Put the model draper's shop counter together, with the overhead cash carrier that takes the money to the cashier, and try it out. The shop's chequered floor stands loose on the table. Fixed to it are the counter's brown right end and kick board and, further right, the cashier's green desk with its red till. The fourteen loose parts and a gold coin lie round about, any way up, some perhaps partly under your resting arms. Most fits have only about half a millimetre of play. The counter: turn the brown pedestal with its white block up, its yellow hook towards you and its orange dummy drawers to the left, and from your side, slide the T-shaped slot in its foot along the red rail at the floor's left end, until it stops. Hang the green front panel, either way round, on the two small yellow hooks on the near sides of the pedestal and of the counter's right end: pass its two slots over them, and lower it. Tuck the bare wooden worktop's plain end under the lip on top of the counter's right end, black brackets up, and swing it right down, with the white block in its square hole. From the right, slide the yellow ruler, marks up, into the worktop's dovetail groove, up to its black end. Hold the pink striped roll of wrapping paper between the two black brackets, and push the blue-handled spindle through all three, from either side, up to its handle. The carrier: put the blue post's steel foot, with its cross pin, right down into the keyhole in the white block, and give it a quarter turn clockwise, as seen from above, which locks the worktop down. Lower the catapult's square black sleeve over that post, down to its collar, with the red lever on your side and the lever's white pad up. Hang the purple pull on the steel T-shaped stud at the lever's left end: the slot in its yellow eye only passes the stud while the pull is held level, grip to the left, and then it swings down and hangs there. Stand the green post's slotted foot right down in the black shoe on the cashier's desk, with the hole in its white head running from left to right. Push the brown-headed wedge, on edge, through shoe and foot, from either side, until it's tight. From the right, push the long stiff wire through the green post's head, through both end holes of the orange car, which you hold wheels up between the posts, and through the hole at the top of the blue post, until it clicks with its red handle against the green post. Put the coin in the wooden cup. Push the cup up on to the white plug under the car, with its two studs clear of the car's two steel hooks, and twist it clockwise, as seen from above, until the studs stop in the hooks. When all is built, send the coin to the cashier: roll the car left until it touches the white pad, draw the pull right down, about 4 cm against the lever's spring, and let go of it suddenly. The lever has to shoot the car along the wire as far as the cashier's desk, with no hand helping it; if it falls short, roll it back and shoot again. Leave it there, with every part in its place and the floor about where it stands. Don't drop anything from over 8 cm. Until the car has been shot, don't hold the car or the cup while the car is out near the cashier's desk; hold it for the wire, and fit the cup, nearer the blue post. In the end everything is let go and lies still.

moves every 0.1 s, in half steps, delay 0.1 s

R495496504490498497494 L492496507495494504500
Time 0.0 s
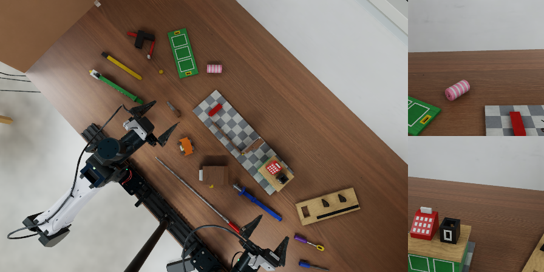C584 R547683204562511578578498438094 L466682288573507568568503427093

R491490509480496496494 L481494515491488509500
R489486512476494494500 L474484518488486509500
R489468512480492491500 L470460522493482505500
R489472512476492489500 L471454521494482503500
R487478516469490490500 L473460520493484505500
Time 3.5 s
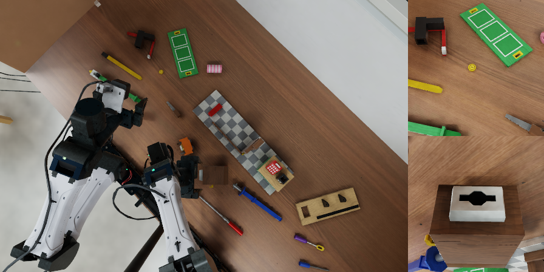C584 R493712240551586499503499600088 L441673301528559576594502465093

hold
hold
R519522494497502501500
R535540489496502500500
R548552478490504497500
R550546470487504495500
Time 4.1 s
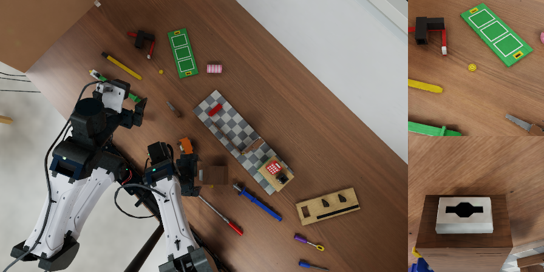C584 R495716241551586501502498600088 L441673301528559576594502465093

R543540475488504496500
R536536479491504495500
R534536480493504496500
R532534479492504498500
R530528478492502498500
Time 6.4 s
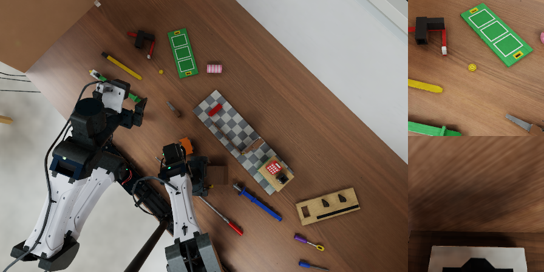C584 R501725240552586499502500600088 L441673301528559576594502465093

R498498499500500500460
R497498501500500500460
R497498501500500500460
R497498501500500500460
hold
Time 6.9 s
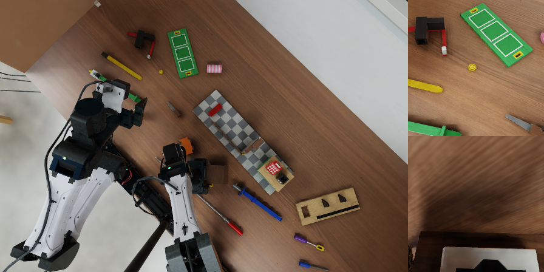C584 R501725240552586499502500600075 L441673301528559576594502465093

R498498504
hold
R498498504
hold
R498498504
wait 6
R502500501500500500514
R502500501500500500514
R500500500500500500512
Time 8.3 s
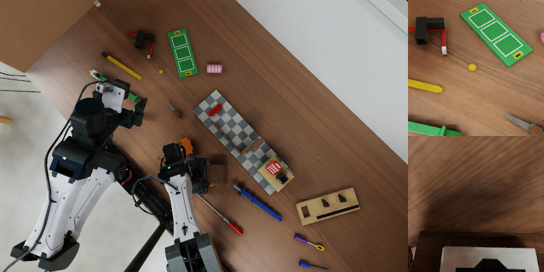C584 R500725240551586500502499600081 L441673301528559576594502465093

hold
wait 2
R475466505507500504500
R447432510513502509500
R442422514514502508500
R441424513516502509500
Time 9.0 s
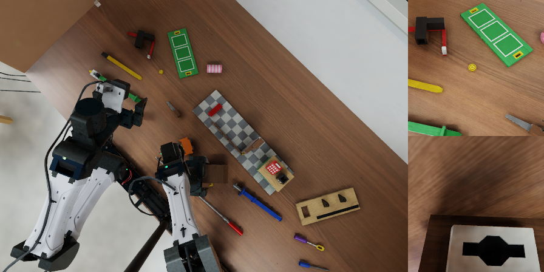C584 R497720240551586499502500600087 L441673301528559576594502465093

R466446504509502505500
R485464494500500500500
R493474492498500499500
R492482498
R490488501
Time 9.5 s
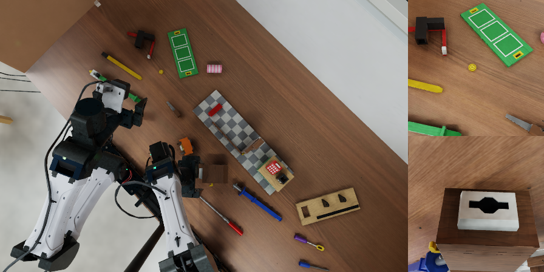C584 R494714240552585497503501600087 L441673301528559576594502465093

R489490503
R489490503
R490490501
R493490501
R495492502
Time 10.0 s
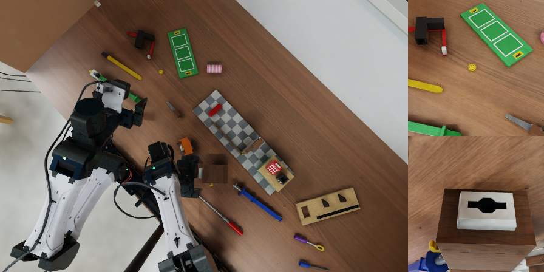C584 R494713240552585498503501600087 L441673301528559576594502465093

R497492501
R497492501
R497492501
R497494501
hold
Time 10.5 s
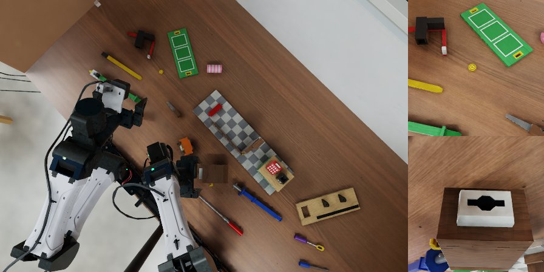C584 R493713240552585499503500600087 L441673301528559576594502465093

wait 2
R519524499496500498500
R533546497491500495500
R547562493488500493500
R554570484482500491500
R550562479481500490500
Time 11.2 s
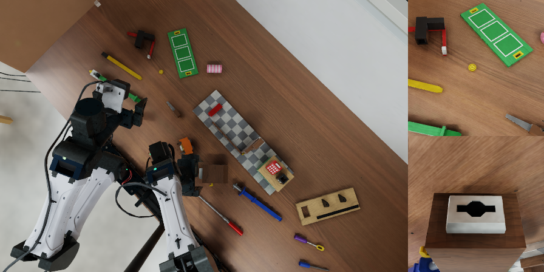C584 R494715241551586501503497600087 L441673301528559576594502465093

R544562478481498490500
R540562481484498491500
R540562481486500492500
R540558476484500491500
R535550478485500490500
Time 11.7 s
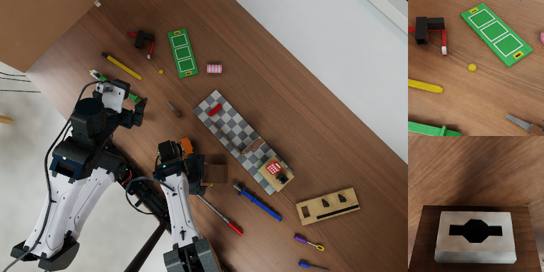C584 R498720241551586499504499600087 L441673301528559576594502465093

R526540482489500492500
R520534488492500493500
R517530493496500495500
R514528494496500495500
R514526491496500495500
